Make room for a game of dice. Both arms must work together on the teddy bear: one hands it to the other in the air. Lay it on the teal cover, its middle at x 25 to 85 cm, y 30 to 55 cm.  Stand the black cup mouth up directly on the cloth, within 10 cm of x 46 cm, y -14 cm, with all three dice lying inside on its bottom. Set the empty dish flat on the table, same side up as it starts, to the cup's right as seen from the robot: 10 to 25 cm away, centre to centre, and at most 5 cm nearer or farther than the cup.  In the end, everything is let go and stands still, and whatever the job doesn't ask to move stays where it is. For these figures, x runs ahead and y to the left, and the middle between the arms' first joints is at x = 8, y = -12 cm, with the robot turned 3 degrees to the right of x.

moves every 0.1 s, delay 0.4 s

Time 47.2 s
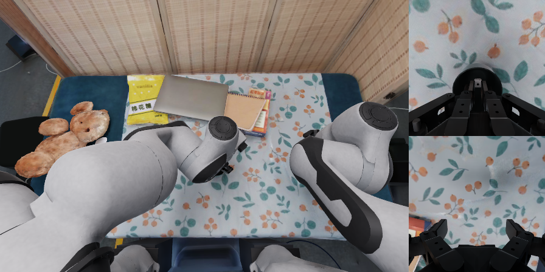C568 R581680297500600501504501400085e559559195 L509707301500600499566499425010e450564240

R534495501 L500503501501500500514
R534495500 L500503502501500500506
R520497501 L500502501500499500506
R506500501
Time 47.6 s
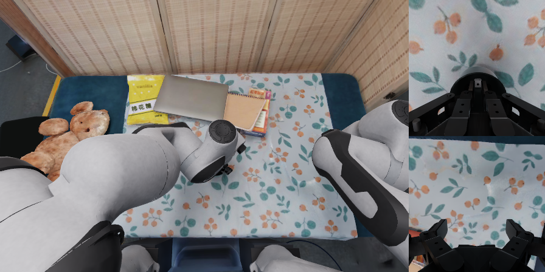C568 R595677296500600501504501400085e560559197 L509711301500600499566500425010e451566244

R497501502 L501487501
L501473501
L499464502500500500508
L496466502500500500508
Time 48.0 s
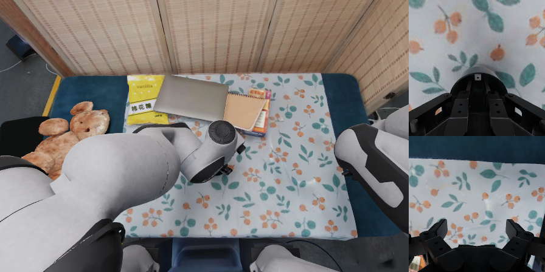C568 R606676296500600500505500400085e562558200 L509711301500600500566500425016e451565244

L492482505500492500506
L490492509500484500500
L488499512500482500500
L487500514500482500500
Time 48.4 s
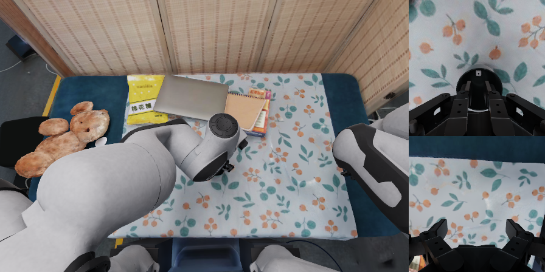C568 R605676296500600500505500400085e562558200 L509701302500600500566500425021e449562237

L486501515500482500500
L487502515499482500500
L485504517499482500500
L483505520500482500500
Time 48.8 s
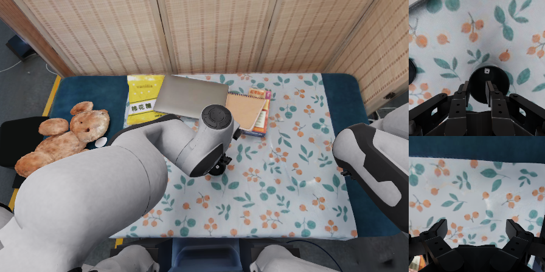C568 R605676296500600500505500400085e562558200 L504697306500600500581500441024e448561234

L481507520500482500500
L482507520500482500500
L482508521500482501500
L482507522501482501500
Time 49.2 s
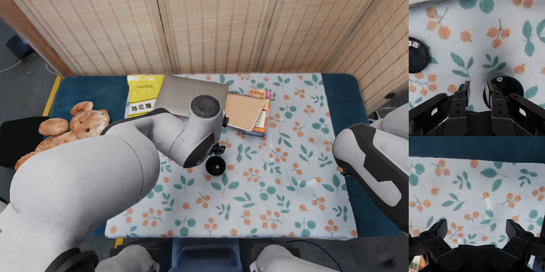C568 R605676296500600500505500400085e562558200 L498698312500600499594500465024e447562237

L482508521501482501500
L482507520500482500500
L481507520500482500500
L482507521500482500500
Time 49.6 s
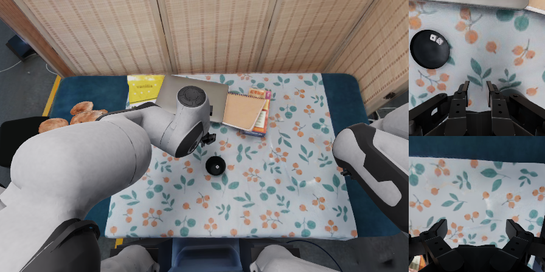C568 R605676296500600500505500400085e562558200 L490700320500600499600500491024e445563242

L484509519500483500500
L488510516500485500500
L492509511500489500500
L494508508501492500500
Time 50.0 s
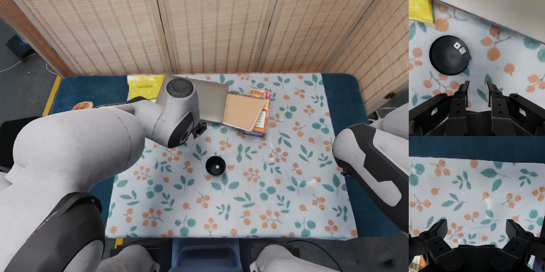C568 R605676296500600500505500400085e562558200 L482703328500600499598500518024e444565247

L496508506501494500500
L496509506500495500500
L497508505500495500500
L497506506500495500500
